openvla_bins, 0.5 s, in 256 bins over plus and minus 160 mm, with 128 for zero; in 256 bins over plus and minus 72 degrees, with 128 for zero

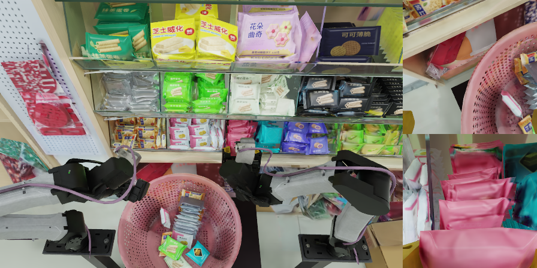R 129 53 971, 2 -63 77, 100 1 -2, 68. L -215 136 893, 27 0 96, 90 37 -25, 88. Camera 954, 0 -59 -81

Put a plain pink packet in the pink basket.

128 128 128 128 128 128 176 128 128 128 128 127 128 236
